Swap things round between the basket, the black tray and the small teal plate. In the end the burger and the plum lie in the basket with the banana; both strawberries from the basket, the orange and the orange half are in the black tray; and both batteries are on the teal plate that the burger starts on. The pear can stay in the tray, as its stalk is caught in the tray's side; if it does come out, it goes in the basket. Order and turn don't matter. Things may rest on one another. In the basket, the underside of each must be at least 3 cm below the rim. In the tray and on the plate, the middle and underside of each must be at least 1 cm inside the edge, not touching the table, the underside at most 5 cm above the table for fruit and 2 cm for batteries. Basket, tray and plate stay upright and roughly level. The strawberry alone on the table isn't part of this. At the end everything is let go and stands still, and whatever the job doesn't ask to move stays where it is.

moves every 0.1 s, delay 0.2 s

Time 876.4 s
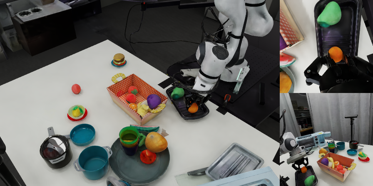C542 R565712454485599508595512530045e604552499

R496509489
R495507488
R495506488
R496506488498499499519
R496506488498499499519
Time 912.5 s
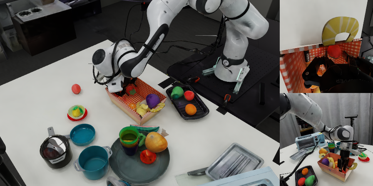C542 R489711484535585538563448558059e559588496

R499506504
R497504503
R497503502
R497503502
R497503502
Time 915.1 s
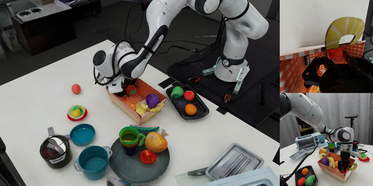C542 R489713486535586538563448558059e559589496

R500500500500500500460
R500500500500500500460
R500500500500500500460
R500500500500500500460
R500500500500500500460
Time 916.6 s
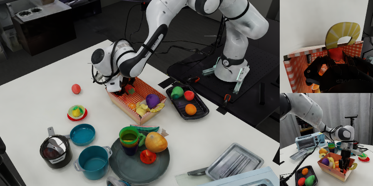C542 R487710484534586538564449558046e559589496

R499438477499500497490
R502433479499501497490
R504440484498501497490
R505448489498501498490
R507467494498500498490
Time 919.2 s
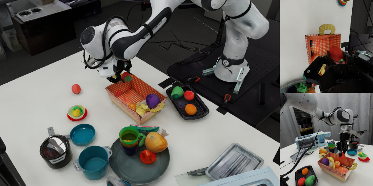C542 R484681475535585538564448557046e563584494

hold
hold
hold
hold
hold
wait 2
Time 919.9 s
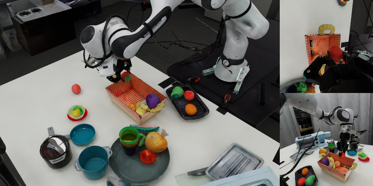C542 R484681475536586538564448557046e563583495

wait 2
R512502499500502501490
R523504498499505503490
R536505496499509505490
R544506494499513508490
R549505495499514509490
R552505496499515509490
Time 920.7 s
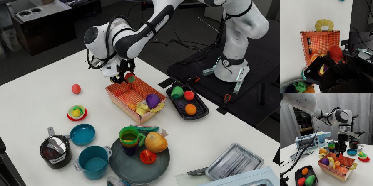C542 R490682474537586535566449555046e565579496

R553505497499515509490
R553505497499515510490
R553506496499515510490
R553506496499515510490
R553506496499516510490
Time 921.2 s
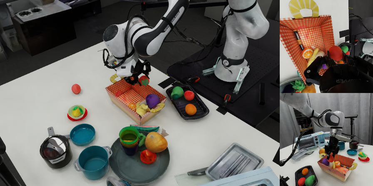C542 R507684472537589527577454545046e576566500

R552505496499516511490
R551505496499516511490
R551504496499516511490
R551504495499515511490
R550503495499515510490
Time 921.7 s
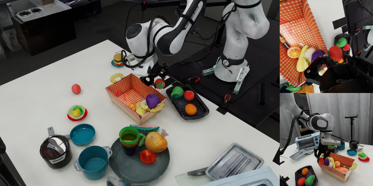C542 R526687470534592520587461531046e589557504

R549503494498516510490
R548503494498516510490
R547503495498516511490
R547503495498516511490
R546508495498516511490
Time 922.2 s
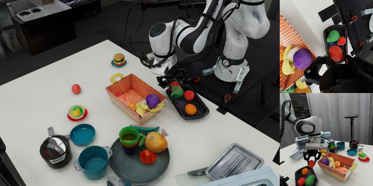C542 R545690468530595513593468516046e602550508

R544512495498515511490
R539515495498514510490
R531523497499511508490
R522528498499507506490
R514529497499505505490
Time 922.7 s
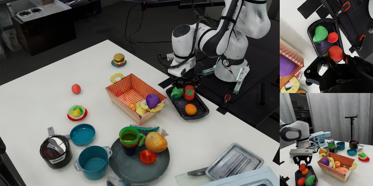C542 R562696466524597507597476501046e613547511

R508528496499504503490
R503527494499503502490
R500523493499503502490
R499520493499502502490
R499517493
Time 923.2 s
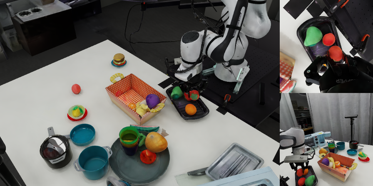C542 R569705468521598506598479498046e612548509

R499515493
R499514493
R500513493500501502490
R500512494
R500511495500501501490
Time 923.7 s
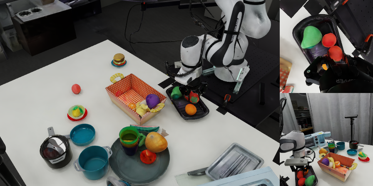C542 R570710468521598506598479498046e607549506

R499509495
R498506494
R496505493
R496503493
R495503493500502502514
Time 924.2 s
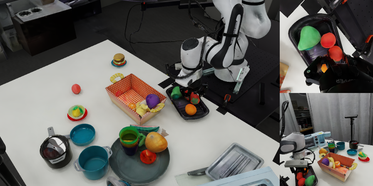C542 R571712469522597507597478498046e605550504

R495503493500502502512
R495503493500502502512
R495503493500502502505
R495503493
R496503493
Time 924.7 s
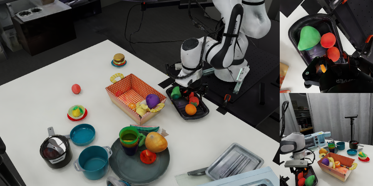C542 R571712469522597507597478497058e605550504

R496503495
R496502497
R496501499
R496501499
R496500499
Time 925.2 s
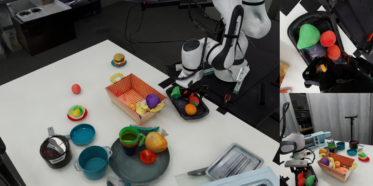C542 R571713467521598506598479496057e604551504

R496500499
R496500499
R496500499
R496500500
R497500500
R498501500
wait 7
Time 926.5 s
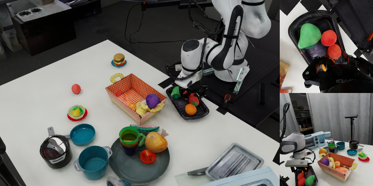C542 R570713467521598506598479496057e604551503

hold
hold
R499484502
R497469503501500499500
R484458502501506498500
R472451501501513498500
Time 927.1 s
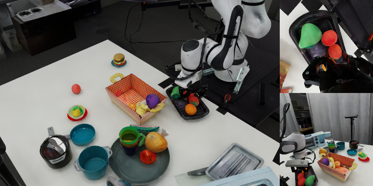C542 R569712467521598506598479496057e604551504

R463453501500518498500
R460459503500520498500
R468469504500518497500
R469472503499518497500
R469473501499520496500
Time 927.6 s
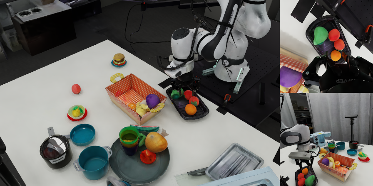C542 R557699466521598503596480479057e609548509

R473475499499518496500
R471475498498519496500
R468475496498520496500
R472478496498518495500
R468480496497519495510
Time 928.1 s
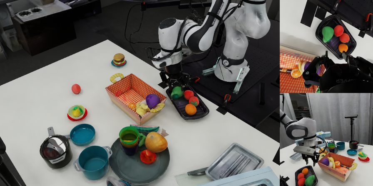C542 R544691466521598497589480458057e608548511

R465483495497520495510
R470486496497518495507
R467489495497518495500
R463490495497520494500
R468492494497518494500
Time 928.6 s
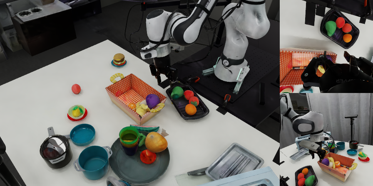C542 R530685465519598491576479439068e604549511

R464494495497518494500
R461496494497519495500
R465496494497517495500
R462497494497518495500
R460497493496520495500
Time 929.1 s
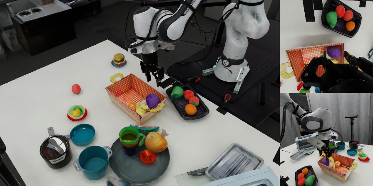C542 R516683465518597485559478423068e597552509

R464497493496518495500
R461499493496519495500
R460501493496520495500
R467501493496517495500
R472508491496514495500
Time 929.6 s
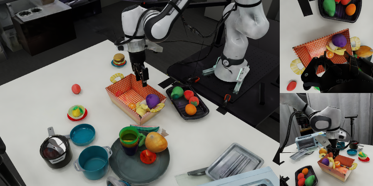C542 R501683464514597480539476411067e589556507

R478513489496511495500
R482515489496510496500
R487512490496507497500
R491511491496505498500
R494510492497503498500
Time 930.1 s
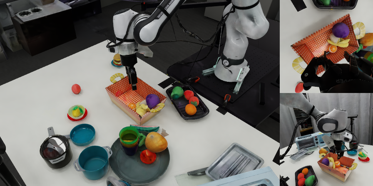C542 R491687463513597477524475406068e581561505

R496509492497502499500
R497508491497502499500
R497507490496501499500
R498507489496501499500
R498507488496501500500
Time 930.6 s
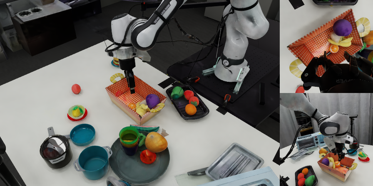C542 R490692462514596477521475406068e578564504

R498505489496501500500
R499502490496501500500
R499500491496501500500
R499498491496500500500
R499497491496500499500
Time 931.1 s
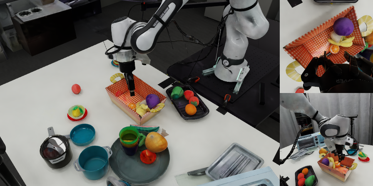C542 R490695461513596477521475405068e577565503

R500497491496500499500
R500497492496500499500
R500498492496500499500
R500498492496500499500
R500498492496500499500
R500497492496500499500
R500497492496500499500
R500497493497500499500
R500498495
R500498496
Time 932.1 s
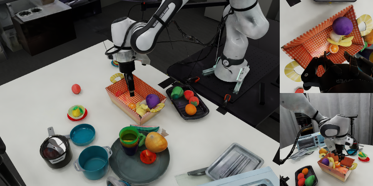C542 R490695460513596476520474406067e577565503

R501498496
R501498496
R501498496
R501498496
R501498496
R500498496
R500499498
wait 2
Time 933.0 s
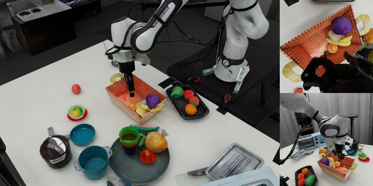C542 R490694459513596475519473406067e576565503

hold
hold
hold
hold
hold
hold
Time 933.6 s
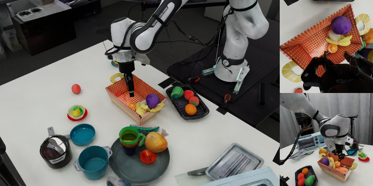C542 R489694459513596474520472406067e576565503

hold
hold
R499511497499497500500
R498523494498495500500
R499535491498495500500
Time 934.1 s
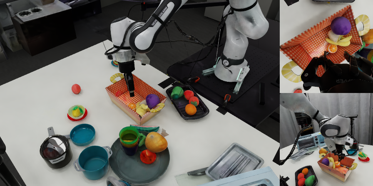C542 R490694459514596474520471406067e576566503

R498543490498497501500
R497540490
R496535491
R496527493
R496522494501500503500
